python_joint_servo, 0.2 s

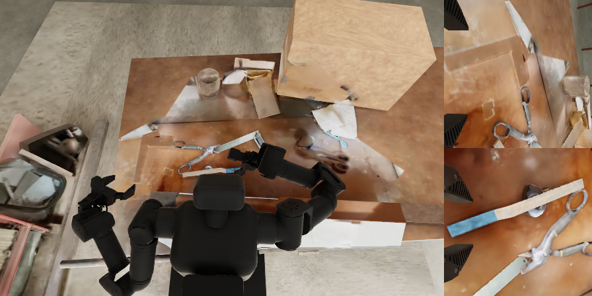R joints -46 -49 51 -141 -38 88 24, 373 -86 115, 23 33 -92, 96 -20 16, 61. L joints 36 9 62 -135 5 39 -74, 263 457 149, 75 -28 -60, -36 -93 -2, 108. Camera -169 -26 1324, 47 2 -88, 4 -100 0
right.servo_j([-0.798, -0.848, 0.896, -2.466, -0.667, 1.532, 0.423])
right.gripper.move(0.061)
left.servo_j([0.624, 0.163, 1.082, -2.356, 0.085, 0.672, -1.291])
left.gripper.move(0.108)

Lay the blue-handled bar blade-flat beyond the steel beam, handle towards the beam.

right.servo_j([-1.116, -0.742, 1.233, -2.320, -0.591, 1.437, 0.605])
right.gripper.move(0.060)
